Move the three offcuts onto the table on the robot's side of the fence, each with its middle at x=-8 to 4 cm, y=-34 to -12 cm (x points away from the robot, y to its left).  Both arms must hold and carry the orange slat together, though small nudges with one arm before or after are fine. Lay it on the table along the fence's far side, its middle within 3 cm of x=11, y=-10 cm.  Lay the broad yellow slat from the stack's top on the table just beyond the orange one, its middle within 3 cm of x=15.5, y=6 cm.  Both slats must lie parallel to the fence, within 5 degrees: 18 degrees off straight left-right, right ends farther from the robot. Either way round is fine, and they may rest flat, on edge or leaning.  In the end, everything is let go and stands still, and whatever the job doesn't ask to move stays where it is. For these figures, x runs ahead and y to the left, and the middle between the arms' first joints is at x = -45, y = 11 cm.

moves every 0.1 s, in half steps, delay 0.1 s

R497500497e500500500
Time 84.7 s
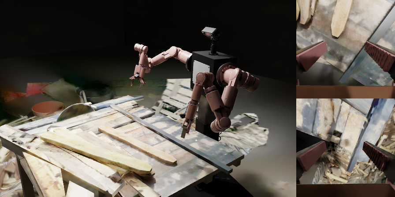C520 R473683786475597491416483551082e498650834 L547683577477597492537517591082e594654561

R488498487494502500500e500500500 L501504503
R477498470487504500500e501502498 L501504503
R464498457485506501500e501502496
R453496447480506501500e500504494
R441494440476508502500e502506494
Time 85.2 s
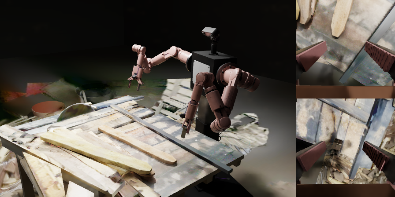C520 R467683778475595482417488554082e498650834 L547683577477597492537517591082e594654561

R431494439475512504500e502506494
R418496439473514505500e503506492
R406496443472514507500e503508492
R397500450474518508500e501506490
R389504460478520509500e500506487
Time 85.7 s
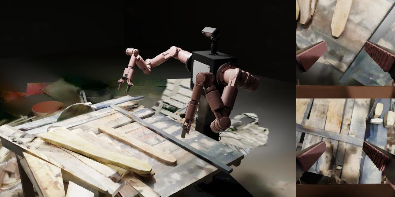C520 R445681760467586462424500565082e499652831 L547683577477597492537517591082e594654561

R382508473479520512500e500506487
R380512485481522512500e501506490
R381520500485522514500e501506490
R383524511488522515500e501506490
R389528524493522514500e502504488
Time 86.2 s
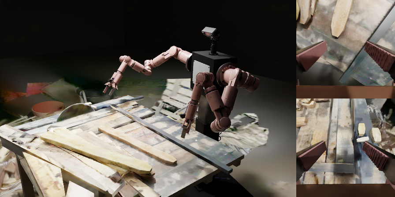C520 R413685755449573455438504578082e500654829 L547683577477597492537517591082e594654561

R397530531496522516500e502506488
R411532536498520516500e503506491
R421534542499518515500e503506492
R433532544502516513500e503504492
R445528542504512512500e500502494
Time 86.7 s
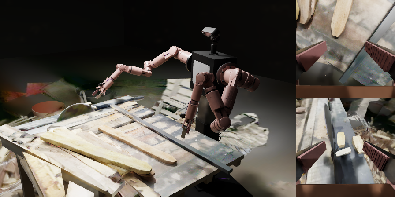C520 R388693763431563464453499588082e500656826 L547683577477597492537517591082e594654561

R455524537505510510500e500502494
R465518532503508510500e499502496
R476514525504506508500e501502498
R485508518503504503500e499500497
R495502509e499500497
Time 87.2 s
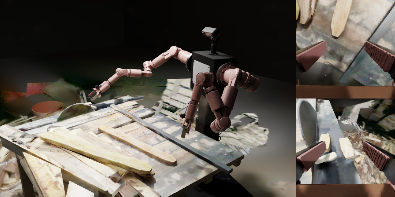C520 R379698771423558471460492591082e500657824 L547683577477597492537517591082e594654561

R499500504
R499500504
R498498506
R499498504
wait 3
R491508501500500500480
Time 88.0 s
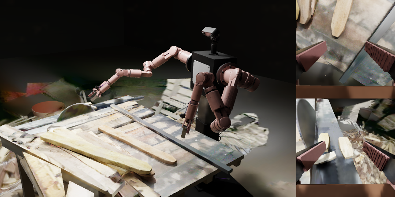C520 R378699771423558472460491591082e500657824 L547683577477597492537517591082e594654561

R485514501500500500480
R485516499498502499485
R492510497
R493510495
R491512497
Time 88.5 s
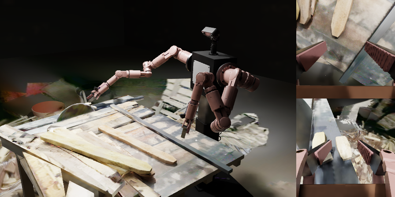C520 R375702772423558472461492592061e500656821 L547683577477597492537517591082e594654561

R492514497
R492512497
R492510497
R492510497
R494510498
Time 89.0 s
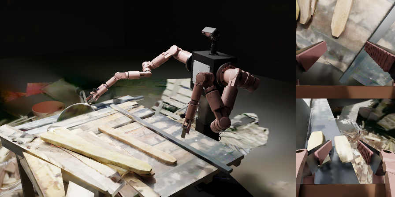C520 R373705771423557472461492592061e499655818 L547683577477597492537517591082e594654561

R495508496
R496508499
R496506499
R498504499
R499502497
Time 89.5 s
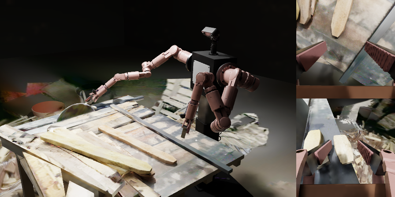C520 R372707771423558472461492592061e498655815 L547683577477597492537517591082e594654561

R496504499
R496506499
R499504497
R499504497
R498504499
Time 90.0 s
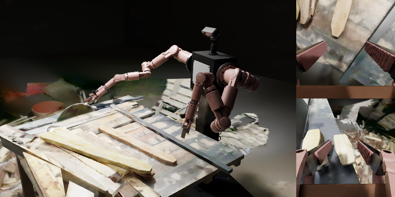C520 R371708770423558472461492592061e497654814 L547683577477597492537517591082e594654561

R498504499
R496504499
R496504499
R498504499
R498504499
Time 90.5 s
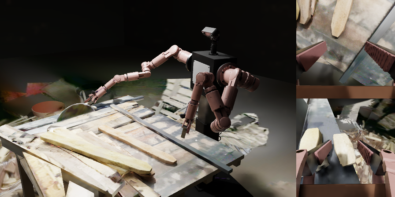C520 R371709770423558472461491592061e497654812 L547683577477597492537517591082e594654561

R498504499
R498502499
R499502497
hold
hold
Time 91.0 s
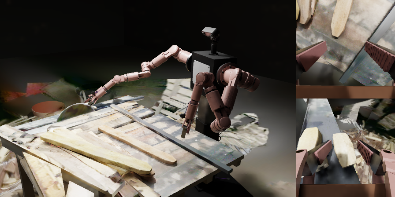C520 R370710770423558472461492592061e497653811 L547683577477597492537517591082e594654561

hold
hold
R500500500500500500460
R500500500500500500460
R500500500500500500460
R500500500500500500460
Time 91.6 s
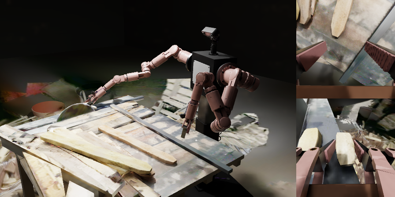C520 R370710770423557472461491591043e497653811 L547683577477597492537517591082e594654561

R500500500500500500460
R500500500500500500460
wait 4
R500480500
R501460503
R520446509
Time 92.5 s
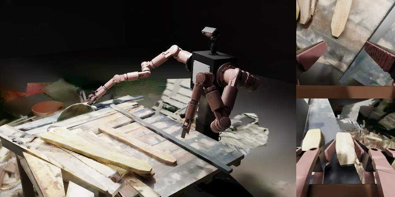C520 R370707769423558472461492592043e497653813 L547683577477597492537517591082e594654561

R538434514
R537450520
R530466517
R516486510
R503496503
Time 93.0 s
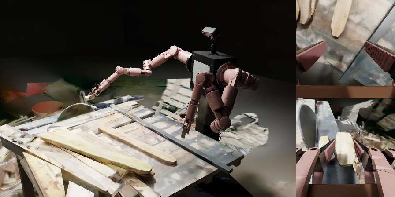C520 R378694772423557472460492592043e499655826 L547683577477597492537517591082e594654561

hold
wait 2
R503500497e501502503
R514498490499496502490e507506509
R528498480501490504490e515514518
R544500471501486504490e522518527
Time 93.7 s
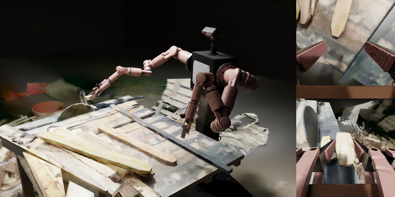C520 R380694770423557470458492591043e501656828 L547683577477597492537517591082e594654561

R560500462499482504490e526520533
R580502454501478504490e533522539
R599506449501474503490e539522546
R618508443499472502490e543520547
R636510441499470502490e548518551
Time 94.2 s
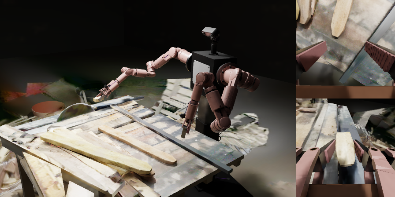C520 R402693758429553454441490580043e509661838 L547683577477597492537517591082e594654561

R653514440503466499490e548514551
R665516444503466497490e546508549
R667516449501468496490e546504549
R669518456500468494490e543500545
R666516464500468494490e541498540
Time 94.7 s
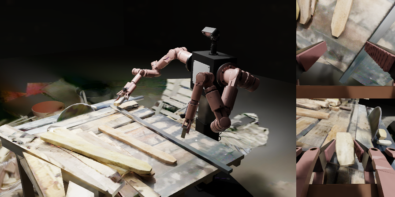C520 R445696742447555435419492559043e521664851 L547683577477597492537517591082e594654561

R652512474502472494490e537496534
R628510482502478494490e528496527
R591506488499484496490e520496520
R557504495499490496490e512496513
R522502499e503498503
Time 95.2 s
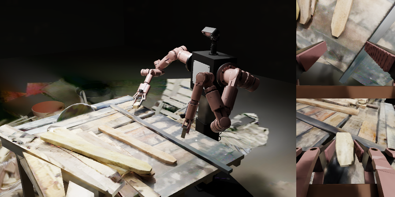C520 R478698737465557426409496540043e529663858 L547683577477597492537517591082e594654561

hold
hold
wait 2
R500508500
R500516500
R500518500
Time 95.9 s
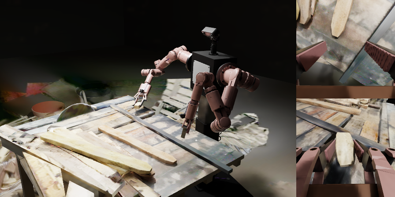C520 R479699737466557425408496539043e530663859 L547683577477597492537517591082e594654561

R500518500
R500516500
R500512500
R500512500
R500512500
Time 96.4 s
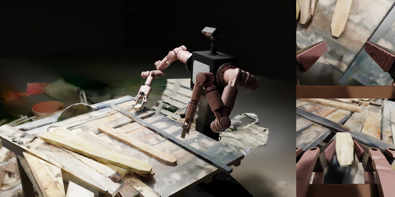C520 R479703737466557425408496539043e532665859 L547683577477597492537517591082e594654561

R500510500
R500508500
R500508500
R502508501
R502506501
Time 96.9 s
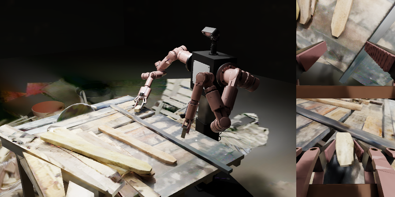C520 R479706737466557425408496539043e533665858 L547683577477597492537517591082e594654561

R500506500
R500506500
R500504500
R500504500
R500504500
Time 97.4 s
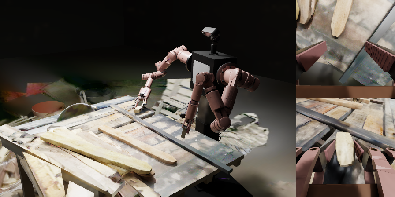C520 R479707737466557425408496540043e534666858 L547683577477597492537517591082e594654561

R500506500
R500506500
R500504500
R500504500
R501504498
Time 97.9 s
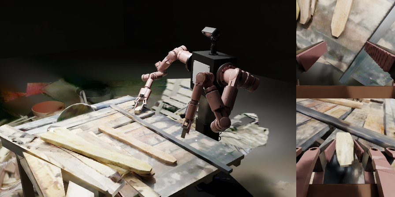C520 R479708737466557425408496540043e534666858 L547683577477597492537517591082e594654561

R501504498501500503490
R500504500
hold
hold
hold
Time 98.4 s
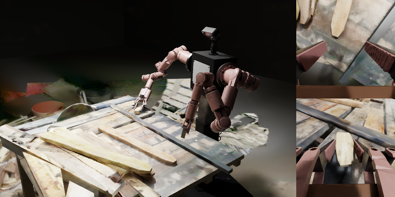C520 R479709737465557426408495540043e535667858 L547683577477597492537517591082e594654561

hold
R500500500500500500533
R500500500500500500533
R500500500500500500529
R500500500500500500511
hold
